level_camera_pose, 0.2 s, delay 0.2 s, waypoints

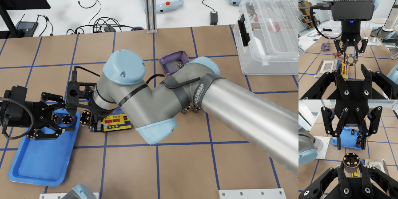R -222 532 175, -52 85 -6, -12 0 99, 50. L -271 505 170, 79 61 9, 12 0 -99, 70. Camera 793, -5 91 41, 100 6 0
R445633294448585494488500599050 L432626292579561509512500401070

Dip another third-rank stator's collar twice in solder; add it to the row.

R445632294447585493488501599011 L432626292578561509512500401070
